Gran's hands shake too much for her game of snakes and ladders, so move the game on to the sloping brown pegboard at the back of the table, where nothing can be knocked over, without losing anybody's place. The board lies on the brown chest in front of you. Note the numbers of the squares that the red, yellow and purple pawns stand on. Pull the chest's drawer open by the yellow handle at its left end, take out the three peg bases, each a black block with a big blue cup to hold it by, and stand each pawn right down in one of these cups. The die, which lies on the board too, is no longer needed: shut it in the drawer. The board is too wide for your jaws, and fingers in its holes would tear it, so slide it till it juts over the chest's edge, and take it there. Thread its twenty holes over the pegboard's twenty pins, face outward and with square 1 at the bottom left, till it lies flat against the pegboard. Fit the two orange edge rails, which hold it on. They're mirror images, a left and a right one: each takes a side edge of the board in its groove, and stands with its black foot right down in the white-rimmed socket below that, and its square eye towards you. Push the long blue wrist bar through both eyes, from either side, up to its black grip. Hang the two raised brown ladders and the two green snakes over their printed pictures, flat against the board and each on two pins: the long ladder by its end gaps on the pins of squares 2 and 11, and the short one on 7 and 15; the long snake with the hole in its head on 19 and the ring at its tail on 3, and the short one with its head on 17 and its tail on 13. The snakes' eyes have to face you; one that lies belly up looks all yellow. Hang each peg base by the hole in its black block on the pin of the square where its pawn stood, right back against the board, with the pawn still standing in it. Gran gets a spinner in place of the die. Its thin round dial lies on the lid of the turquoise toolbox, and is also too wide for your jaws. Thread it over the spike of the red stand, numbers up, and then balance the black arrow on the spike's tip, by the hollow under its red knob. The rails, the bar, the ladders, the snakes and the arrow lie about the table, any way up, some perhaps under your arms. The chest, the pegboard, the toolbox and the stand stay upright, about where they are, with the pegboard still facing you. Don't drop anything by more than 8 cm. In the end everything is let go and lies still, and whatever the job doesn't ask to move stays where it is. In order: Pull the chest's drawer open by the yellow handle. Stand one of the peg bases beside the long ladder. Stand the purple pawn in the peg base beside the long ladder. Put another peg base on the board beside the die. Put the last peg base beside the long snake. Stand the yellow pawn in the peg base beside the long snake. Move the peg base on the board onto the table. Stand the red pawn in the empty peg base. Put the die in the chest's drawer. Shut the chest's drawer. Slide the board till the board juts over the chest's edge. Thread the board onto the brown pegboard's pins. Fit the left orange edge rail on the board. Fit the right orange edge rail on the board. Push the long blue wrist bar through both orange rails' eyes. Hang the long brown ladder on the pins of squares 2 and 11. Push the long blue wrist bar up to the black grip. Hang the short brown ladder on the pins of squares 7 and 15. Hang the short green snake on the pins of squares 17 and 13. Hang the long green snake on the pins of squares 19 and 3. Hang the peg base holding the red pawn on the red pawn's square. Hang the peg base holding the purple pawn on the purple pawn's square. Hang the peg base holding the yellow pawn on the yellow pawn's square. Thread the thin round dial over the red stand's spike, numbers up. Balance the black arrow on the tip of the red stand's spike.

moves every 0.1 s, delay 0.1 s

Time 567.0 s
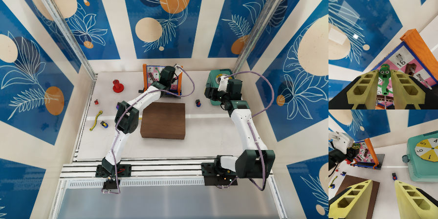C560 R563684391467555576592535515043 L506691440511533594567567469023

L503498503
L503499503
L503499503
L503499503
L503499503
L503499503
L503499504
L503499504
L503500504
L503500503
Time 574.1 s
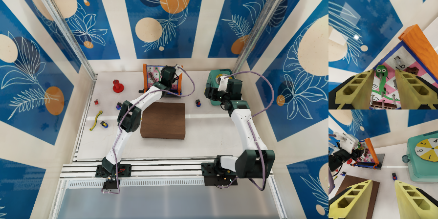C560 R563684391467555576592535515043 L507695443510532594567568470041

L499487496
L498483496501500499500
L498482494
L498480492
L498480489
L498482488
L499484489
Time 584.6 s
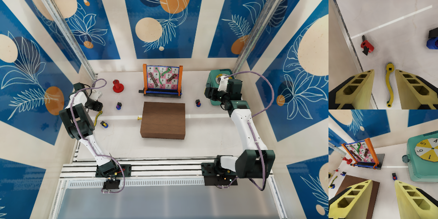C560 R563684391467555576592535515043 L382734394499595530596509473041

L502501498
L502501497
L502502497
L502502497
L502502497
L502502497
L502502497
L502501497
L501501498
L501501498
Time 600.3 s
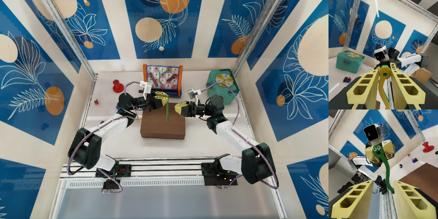C560 R510671354400497506502571571039 L503657362598481510502458409023

L496481493506499495490
L496482493506499495490
L497483493506499495490
L497483493506499496490
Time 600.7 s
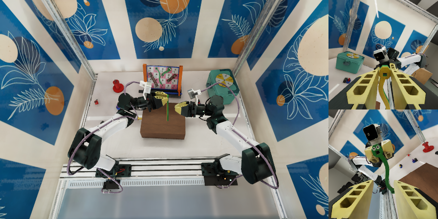C560 R510671354400497506502571571039 L503656362598481510501459409023

L497484494505499496490
L496484494505499496490
L496485494505499496490
L496485494505499496490
L496484494505499496490
L496485494505499496490
L497485494505499496490
L496485494505499496490
L496485494505499496490
L496485494505499496490
L496485494505499496490
R495504499499501502500 L496485494504499496490
R490508500498501503500 L497487495504499497490
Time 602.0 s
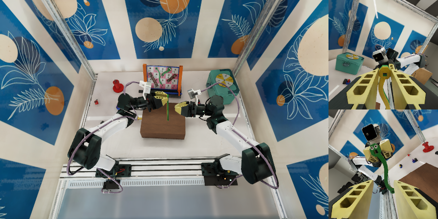C560 R510671353400497506502571570039 L503655361597479509500461408023

R491506500499501503500 L498491498502499498490
R491500504501503503500 L499496500
R492494506503505504500 L500497500
R492494506503505504500 L500497500
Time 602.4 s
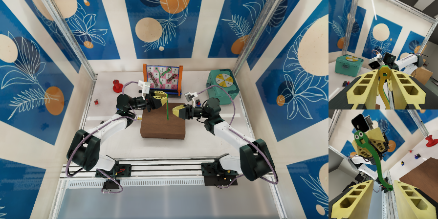C560 R507675352400497503500575567039 L502653360597478509500463407023

R492495507503505503500 L500497500
R493494507503505503500 L499497501
R494492507504504503500 L499497501
R493491507504504503500 L499497501
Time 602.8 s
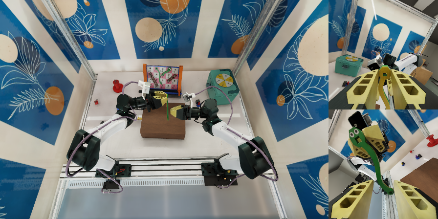C560 R504676351400497503500575566039 L502653360597478509500463407023

R492491507504504503500 L499497501
R493489507504504503500 L499497501
R496487508505504503500 L499497500
R498486508505505503500 L500497500
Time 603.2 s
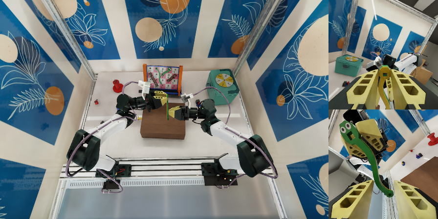C560 R502677351400497503500576565039 L502653360597478509500463407023

R498486508505504503500 L500498500
R498486508505504503500 L500498500
R499486507505504503500 L500498499
R499486507505504503500 L500498499
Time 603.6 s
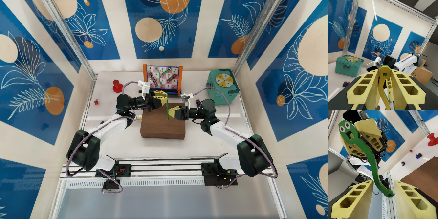C560 R502677351400497504500576565039 L502652360597477510500463407023

R499486507505504503500
R499486507505504503500 L500498499
R499486507505504503500 L500498499
R499486507505504503500
R499488506504503502500
R500491504503502502500
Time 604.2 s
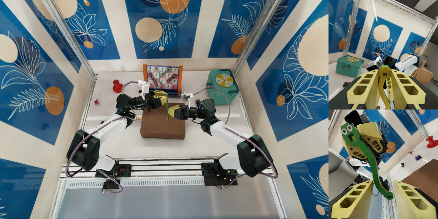C560 R502676353400496506501575566039 L502652360597477510501463407023

R500493502503501501500
R500494502
R500495502
R500495502
R500495501
R500495501
R500495501
R500495501
R500495501
R500496501
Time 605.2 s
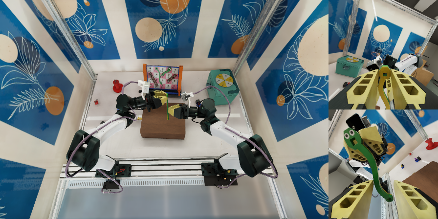C560 R502675353400495507501574567039 L502652360597477510501463407023

R500497501
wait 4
R500497499
R499494498503499500500
R499492497503499500500
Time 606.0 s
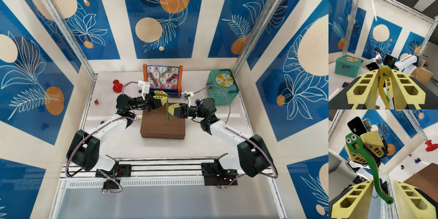C560 R502674354400494508501573568039 L502652360597477509500463407023

R498492497503499500500
R498493496
R498493495502499499500
R499496496
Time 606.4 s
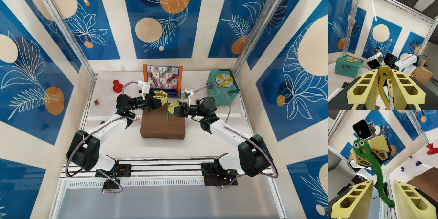C560 R501671354400493507500570571039 L502652360597477509500463407023

R500498496
R501500496
R501500496
R501499496
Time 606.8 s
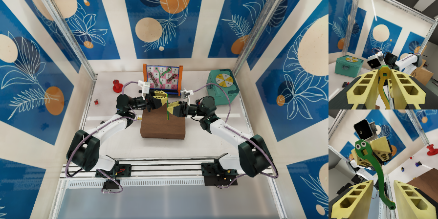C560 R500670354400493506500569572039 L502652360597477509500463407023

R501499496
R501499496
R501499496
R502499496
R501499497
R501500498
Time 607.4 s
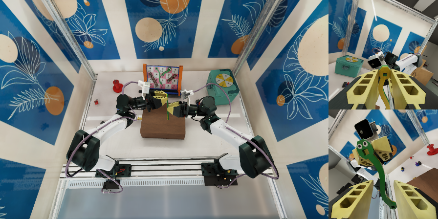C560 R501670353400493506500569572039 L502652360597477509500463407023

R500502499
hold
hold
hold
R500501499499500499461
